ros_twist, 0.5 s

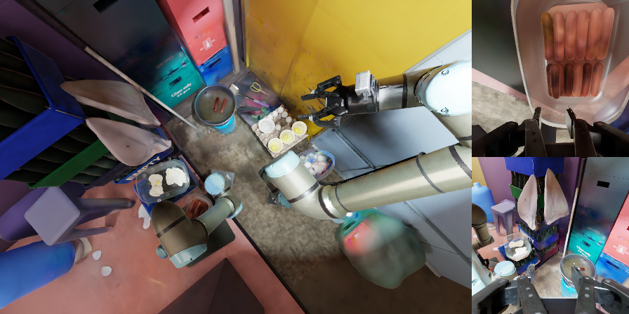R 301 -113 913, -4 82 -57, 100 4 -1, 55. L -288 350 179, 39 -22 -89, 31 94 -10, 37. Camera 71 10 1439, 10 10 -99, 16 -98 -8

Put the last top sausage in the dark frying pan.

right_twist: {linear: {x: 0.000, y: 0.000, z: 0.000}, angular: {x: 0.00, y: 0.00, z: 0.00}}
right_gripper: {position: 0.055}
left_twist: {linear: {x: 0.013, y: -0.006, z: -0.057}, angular: {x: -0.01, y: -0.01, z: 0.01}}
left_gripper: {position: 0.036}
